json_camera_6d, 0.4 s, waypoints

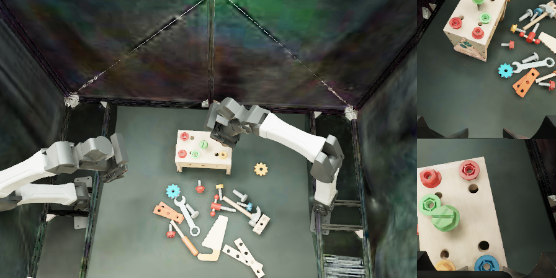R 68 0 1297, -47 21 85, 26 -89 37, 48. L -299 103 1172, 56 14 82, 31 88 -36, 48. Camera 1347, 0 -38 -93
{"right": {"position": [0.068, 0.000, 1.297], "rotation": [-0.840, -0.399, -0.367, 0.262, -0.891, 0.370], "gripper": 0.048}, "left": {"position": [-0.299, 0.103, 1.172], "rotation": [0.769, -0.459, -0.445, 0.314, 0.877, -0.363], "gripper": 0.048}}

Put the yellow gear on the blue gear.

{"right": {"position": [0.076, -0.011, 1.257], "rotation": [-0.795, -0.400, -0.455, 0.262, -0.905, 0.336], "gripper": 0.049}, "left": {"position": [-0.299, 0.103, 1.172], "rotation": [0.768, -0.460, -0.446, 0.314, 0.877, -0.363], "gripper": 0.049}}
